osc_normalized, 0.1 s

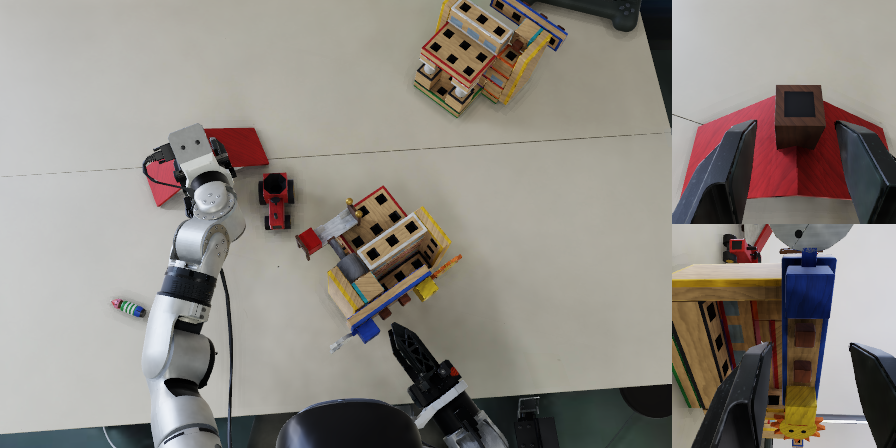R 183 -75 131, 86 51 -2, 2 0 100, 44. L 486 188 90, 82 27 -51, 32 -95 1, 44. Camera 69 12 950, 31 -2 -95, -8 -100 0

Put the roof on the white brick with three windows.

[0.000, 0.000, 0.000, 0.000, 0.000, 0.000, -0.06, 0.017, 0.001, -0.007, 0.004, -0.001, 0.000, -0.06]
